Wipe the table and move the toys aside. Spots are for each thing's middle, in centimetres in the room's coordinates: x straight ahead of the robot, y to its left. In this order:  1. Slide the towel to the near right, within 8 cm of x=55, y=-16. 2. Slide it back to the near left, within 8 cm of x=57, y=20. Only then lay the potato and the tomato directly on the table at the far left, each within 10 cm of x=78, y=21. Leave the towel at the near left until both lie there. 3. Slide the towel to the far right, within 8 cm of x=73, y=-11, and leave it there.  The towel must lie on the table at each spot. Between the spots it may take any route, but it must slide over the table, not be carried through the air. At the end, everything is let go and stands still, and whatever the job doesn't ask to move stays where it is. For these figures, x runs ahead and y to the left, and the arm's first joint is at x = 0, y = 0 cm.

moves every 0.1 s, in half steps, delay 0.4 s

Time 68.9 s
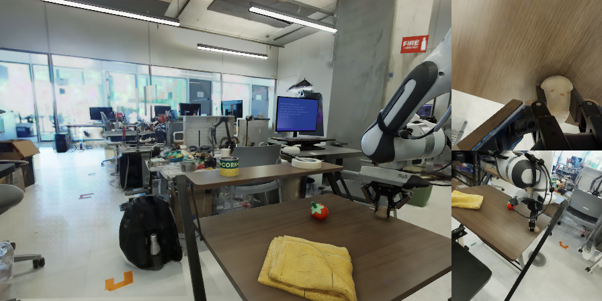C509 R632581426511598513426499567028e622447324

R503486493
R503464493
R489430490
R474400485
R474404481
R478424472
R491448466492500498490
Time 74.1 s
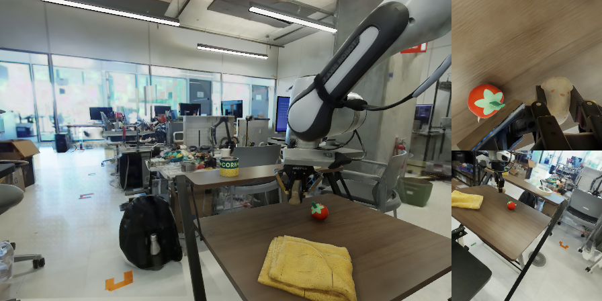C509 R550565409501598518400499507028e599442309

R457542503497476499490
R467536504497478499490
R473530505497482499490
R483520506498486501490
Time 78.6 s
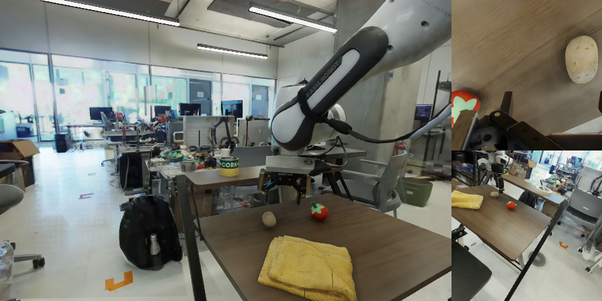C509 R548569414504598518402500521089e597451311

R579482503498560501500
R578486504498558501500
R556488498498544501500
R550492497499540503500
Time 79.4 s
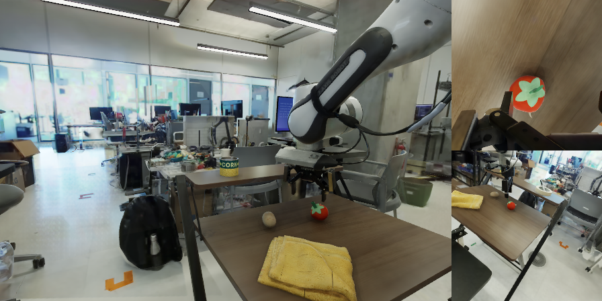C509 R568567419512598513424501565089e599448312

R526504500499530503500
R524506501501532502500
R522506505501530502500
R518504506501524502500
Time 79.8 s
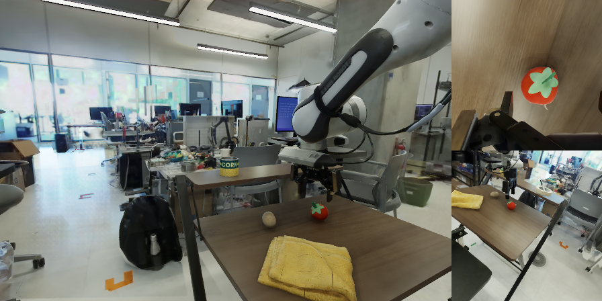C509 R573567420514598511434501575089e600448313

R514504508501524502500
R512506509501526502500
R511506510501524502500
R506504510501518502500
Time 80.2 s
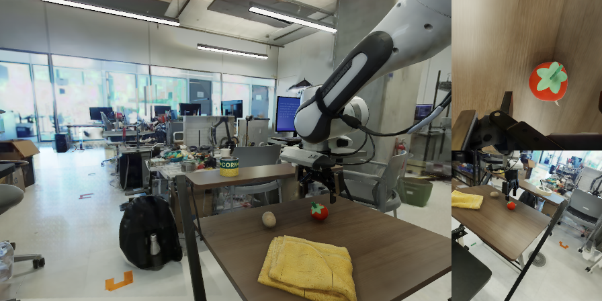C509 R576569419515598509443501582089e600449313

R504502510502512503500
R503498508502510503500
R503498508502508503500
R503496508502508503500
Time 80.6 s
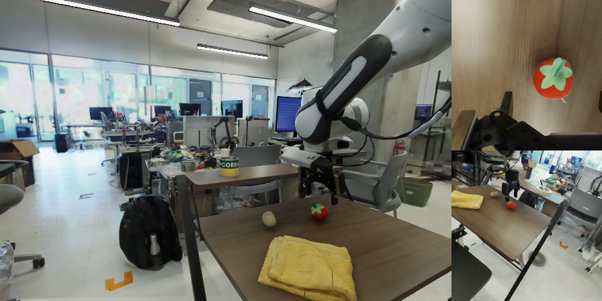C509 R578570419516598508450501587089e600450313

R503496508
R500498504
hold
hold
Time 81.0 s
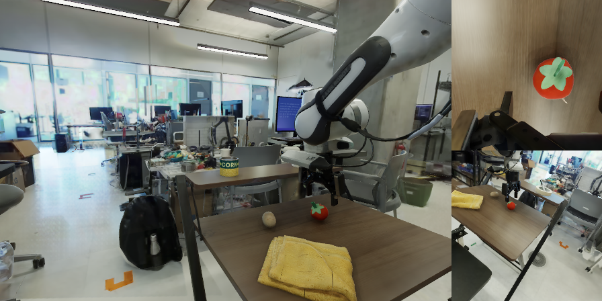C509 R578570420516598508452501588089e600450313

hold
hold
hold
hold
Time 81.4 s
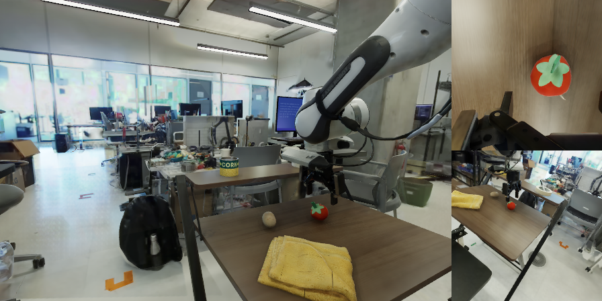C509 R578569420515599508454500589089e600451314

hold
R498520501500498500493
R497534502500498500493
R497544502500498500495
R496548505
R495542508
R495534510
R495528510
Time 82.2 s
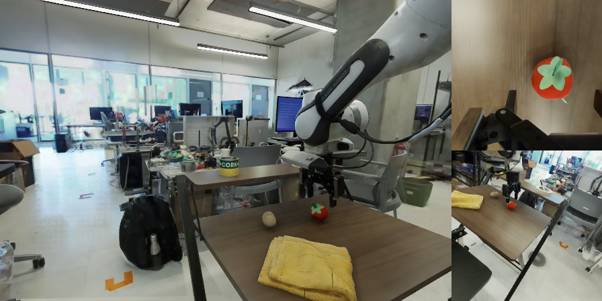C509 R578572420516598507454501589082e600453314

R494520509
R493518507
R493518507
R493516507
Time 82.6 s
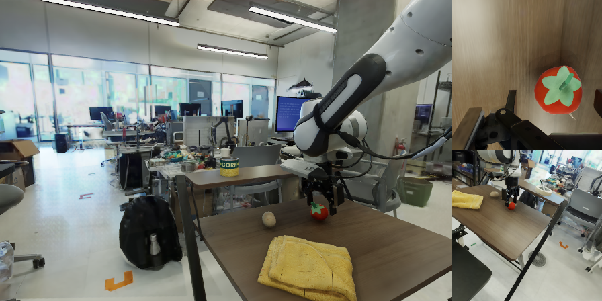C509 R579578420517598507453502588082e600457315

R493514507
R493512507
R493508507502500503460
R494506506502502503460
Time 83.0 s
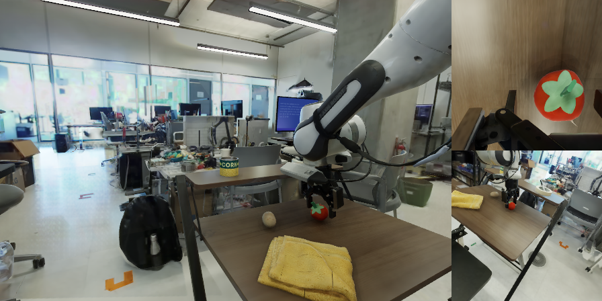C509 R579580420517598507453502588082e600459315

R494504506502500503460
R494504506502500503460
R496504505502500503460
R496502505500500504460
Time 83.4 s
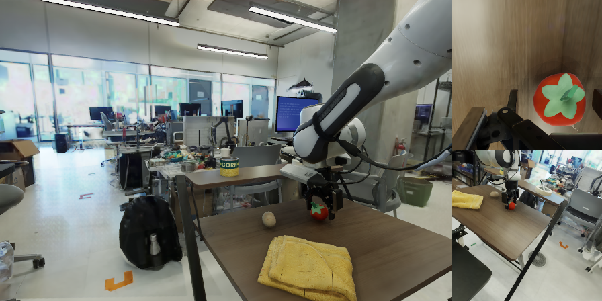C509 R578581420517598507453502588068e600460315

R498502501499500503460
R498500501501500502460
R500500500500500500460
hold
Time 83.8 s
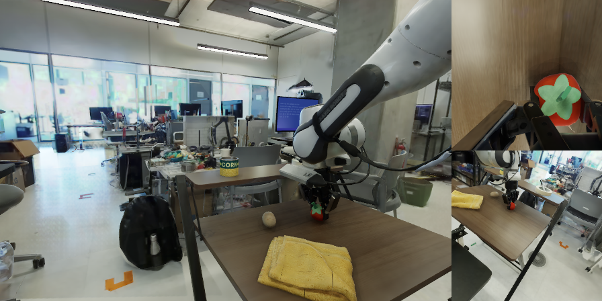C509 R578582421516598508454500589040e600460315

hold
hold
hold
hold
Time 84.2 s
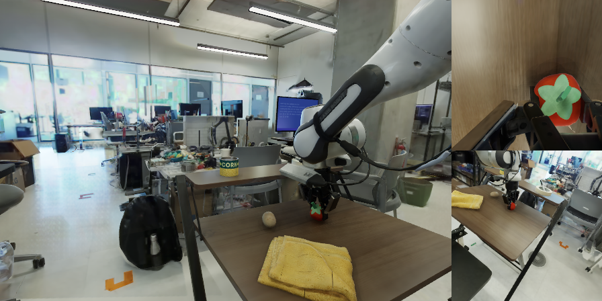C509 R578582421515599508454500589040e601460316

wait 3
R502490499
R502480499
R498462497
R497444495
R489428490
R484418482
R491436477
R499456475
R510476478
R515488479497502495490
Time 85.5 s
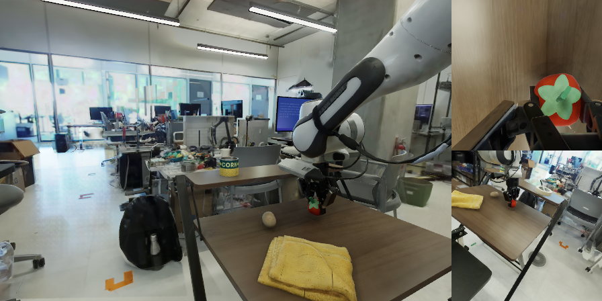C509 R575575423514599509453498588040e601458315

R517490482
R516488483
R509486485
R504486488
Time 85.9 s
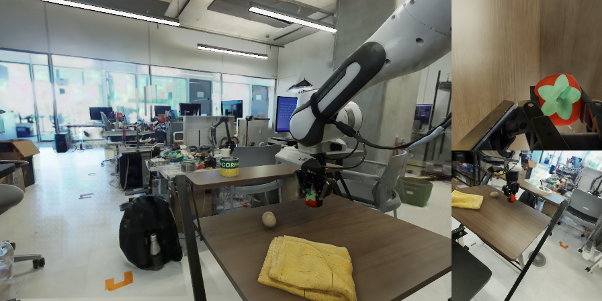C509 R573571422513599509453498588040e600454314

R502490492
R501496497
hold
R502504503
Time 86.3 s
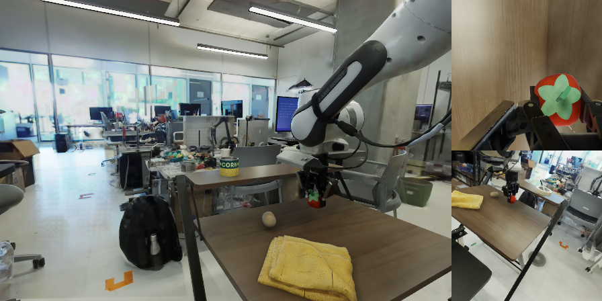C509 R575570420515598508453500588040e600453314

R500504504
R498504504
R499502506
R499502506
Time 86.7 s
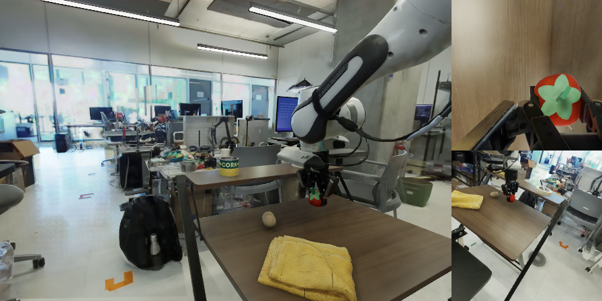C509 R575569419516598508454501589040e599451313

R498502504
R498502504
R499502506
R486494500501490502490
R472484496501480502490
R449472487501466502490
R428462479501454502490
R413460469499450503490
R407464464499450503490
R425474466499460503490
R427482465499458503490
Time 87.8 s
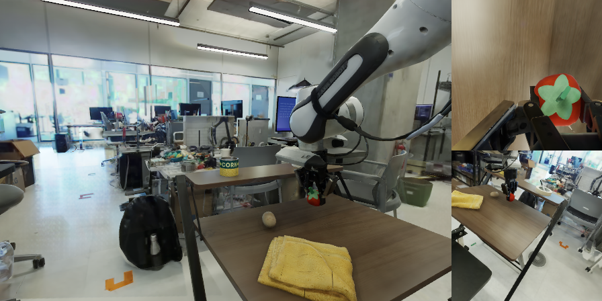C509 R571567419516598510444501583040e598450312

R427486465499456503490
R437490471499462503490
R431494468499460503490
R422496466500458504490
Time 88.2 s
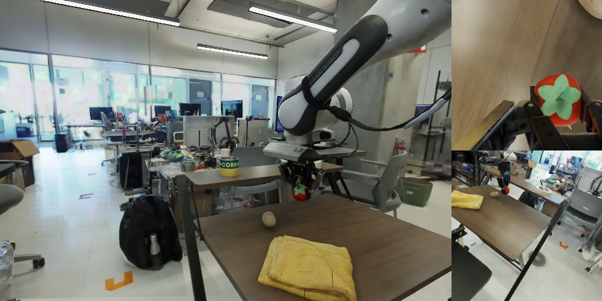C509 R558562415513598512428501569040e596447309

R431498472502462503490
R424502472502460503490
R418506471501458502490
R429508476501462502490
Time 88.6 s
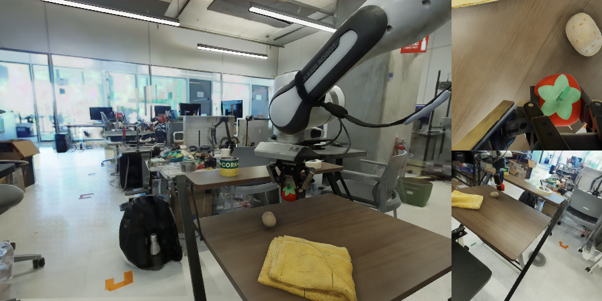C509 R548562410511598514416502554040e594447307

R422516477501460502490
R417528481502458503490
R429532488502462503490
R424544488502460503490
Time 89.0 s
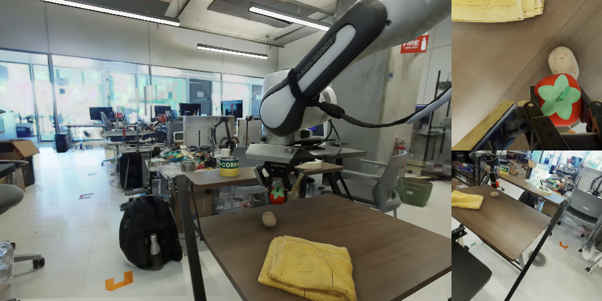C509 R537562405508599515408501538040e592447305

R423552489504456502490
R432548493504462502490
R439552496502460503490
R446552500502458503490
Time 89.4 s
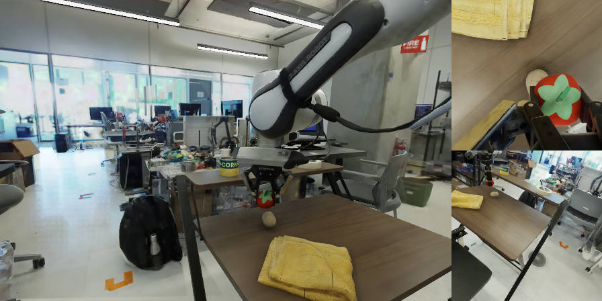C509 R528564401505599515402502522040e590450304

R454546502503462505490
R461544505503466505490
R468540508503470505490
R472532508503476505490
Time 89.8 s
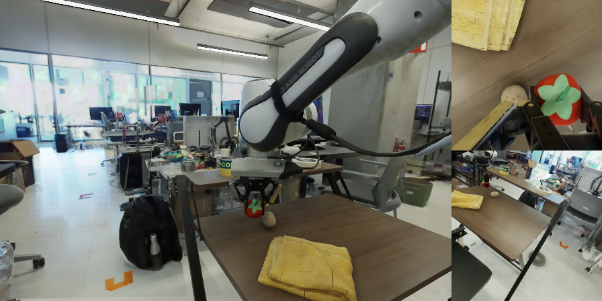C509 R520570398503599516400502503040e589456305

R477530509503484505490
R482528509503488505490
R485528509500492504490
R485524509500494504490
